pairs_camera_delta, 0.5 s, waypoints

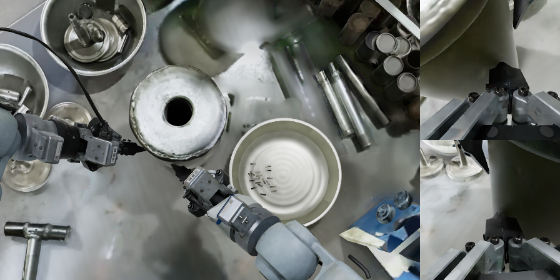R -67 50 1046, -63 -43 65, 63 -77 10, 0. L -125 17 1038, 73 9 67, -21 97 10, 0. Camera 1160, 0 -15 -99

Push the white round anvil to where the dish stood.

R: position x=+14 y=-26 z=-1 rotation rx=+2.0 ry=+0.5 rz=+1.8 | L: position x=+16 y=-10 z=-6 rotation rx=+1.1 ry=+1.5 rz=-0.6 grip=+1
